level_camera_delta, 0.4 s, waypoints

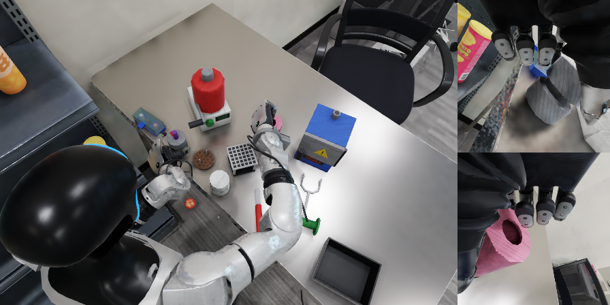R 123 694 439, 48 85 22, 38 2 -93, 82, tips -3 -51 139, -6 -163 131, 15 -88 86, 26 -92 78, 38 -100 70. L -151 744 400, 50 49 71, -82 1 57, 69, tips -3 62 132, -4 155 130, 11 95 81, 26 99 78, 41 102 69. Camera 781, 0 89 45, 100 0 0

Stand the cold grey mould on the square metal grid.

R500500500500500500503t500500500i500500500l500500500 L498498503502499501502t500501500i500499500
